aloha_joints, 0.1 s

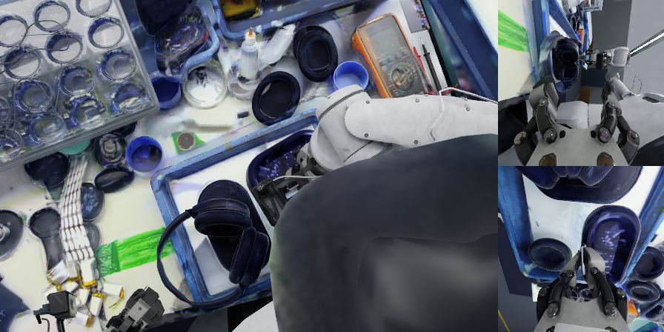R joints -23 -50 4 -109 -33 -35 69, 300 -64 73, -7 25 -96, 96 28 0, 3. L joints 68 -4 7 -113 -14 -54 25, 179 219 137, 60 -78 -16, 6 -16 99, 80. Camera 146 72 1029, 21 -6 -98, -26 -97 0
[1.191, -0.072, 0.121, -1.976, -0.247, -0.950, 0.432, 0.66, -0.394, -0.868, 0.063, -1.909, -0.571, -0.610, 1.201, 0.03]

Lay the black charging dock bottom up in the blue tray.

[1.134, -0.051, 0.084, -2.019, -0.361, -0.916, 0.269, 0.73, -0.384, -0.801, 0.092, -1.995, -0.628, -0.639, 1.137, 0.00]
